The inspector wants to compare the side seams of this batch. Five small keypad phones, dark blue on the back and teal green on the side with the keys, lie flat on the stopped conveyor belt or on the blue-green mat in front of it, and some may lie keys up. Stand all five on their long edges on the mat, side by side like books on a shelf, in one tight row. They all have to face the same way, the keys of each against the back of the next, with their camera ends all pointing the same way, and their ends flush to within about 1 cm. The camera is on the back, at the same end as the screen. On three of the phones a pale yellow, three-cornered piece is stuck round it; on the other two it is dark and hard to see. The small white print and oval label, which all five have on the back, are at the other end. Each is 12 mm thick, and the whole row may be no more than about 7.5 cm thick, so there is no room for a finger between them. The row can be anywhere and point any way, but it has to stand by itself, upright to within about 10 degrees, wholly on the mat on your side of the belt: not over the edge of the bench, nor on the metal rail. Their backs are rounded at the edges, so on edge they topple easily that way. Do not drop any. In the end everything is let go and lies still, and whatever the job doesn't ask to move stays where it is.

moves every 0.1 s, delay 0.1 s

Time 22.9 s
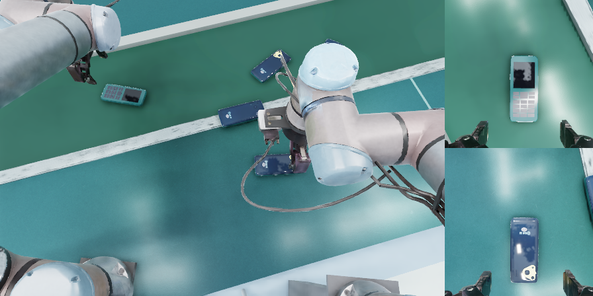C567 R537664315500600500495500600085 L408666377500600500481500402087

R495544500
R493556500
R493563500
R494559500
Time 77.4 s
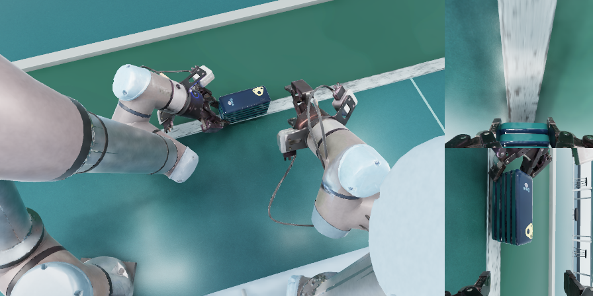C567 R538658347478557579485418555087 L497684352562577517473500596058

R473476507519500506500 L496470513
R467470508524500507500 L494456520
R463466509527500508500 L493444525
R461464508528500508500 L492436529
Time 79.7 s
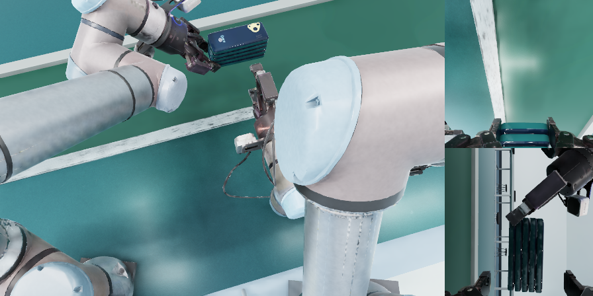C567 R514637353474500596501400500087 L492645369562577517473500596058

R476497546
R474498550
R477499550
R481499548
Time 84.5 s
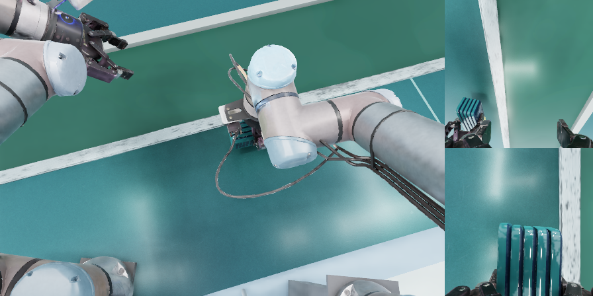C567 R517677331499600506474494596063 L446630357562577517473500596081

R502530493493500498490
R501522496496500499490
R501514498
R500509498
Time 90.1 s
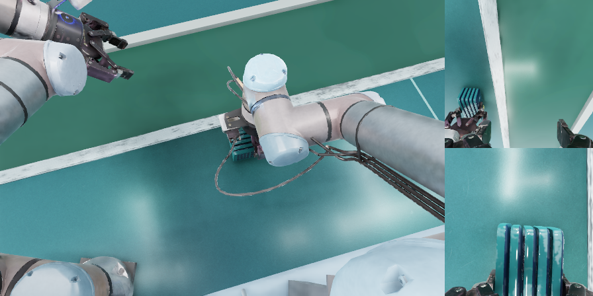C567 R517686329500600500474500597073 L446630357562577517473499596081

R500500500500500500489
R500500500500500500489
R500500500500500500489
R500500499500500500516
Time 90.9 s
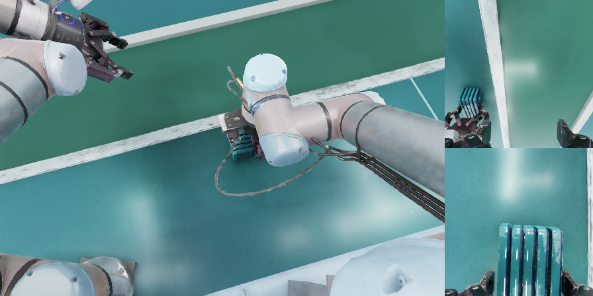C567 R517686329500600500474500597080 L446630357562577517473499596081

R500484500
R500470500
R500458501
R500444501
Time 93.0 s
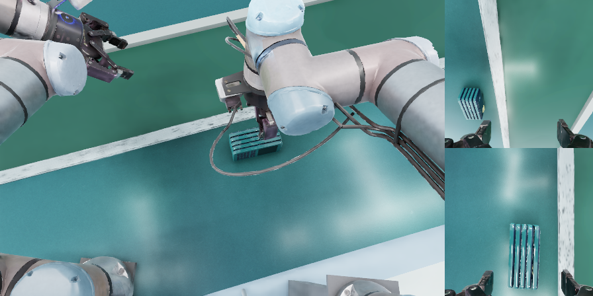C567 R517653329500600500474500597082 L446630357562577517473499596081

R500502499
hold
hold
hold
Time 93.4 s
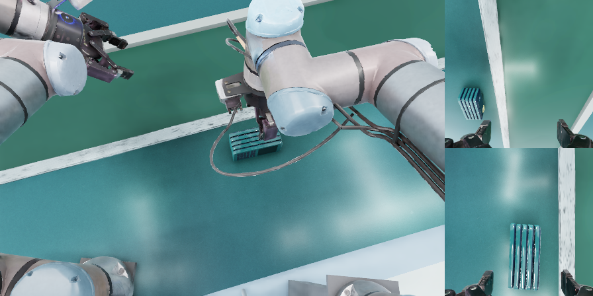C567 R517653329500600500474500597082 L446630357562577517473499596081

hold
hold
hold
hold
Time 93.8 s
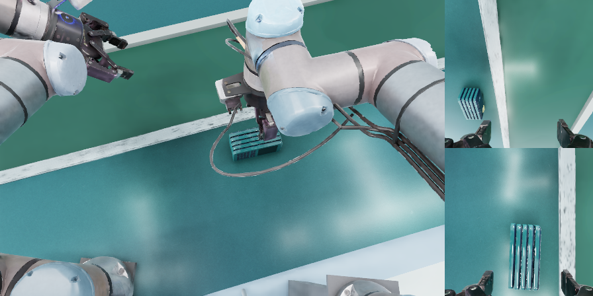C567 R517653329500600500474500597082 L446630357562577517473499596081

hold
hold
hold
hold
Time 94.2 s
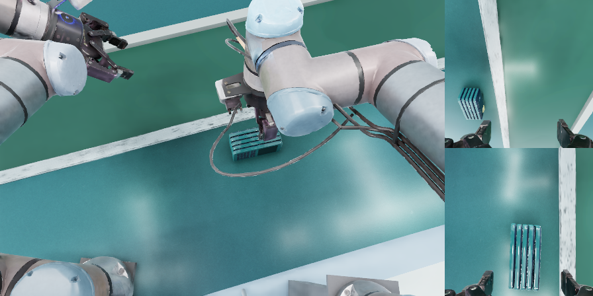C567 R517653329500600500474500597082 L446630357562577517473499596081

hold
hold
hold
hold
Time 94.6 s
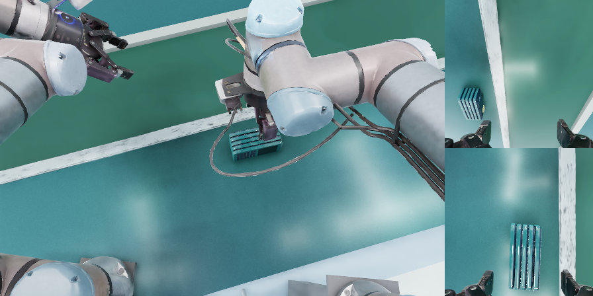C567 R517653329500600500474500597082 L446630357562577517473499596081

done
